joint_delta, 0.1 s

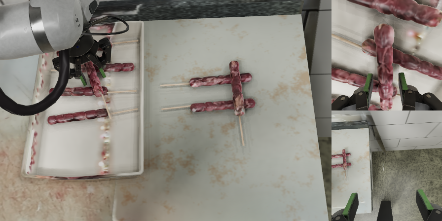R joints -3 -63 -8 -160 -3 126 -5, 350 -315 550, 48 1 -88, 0 -100 -1, 91. L joints 6 47 0 -115 -4 160 -13, 553 321 33, -5 -3 -100, 43 -90 0, 44. Camera -8 5 856, 48 14 -86, 6 -99 -12

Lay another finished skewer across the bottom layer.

R500500500500500500500501 L500500500500500500500496
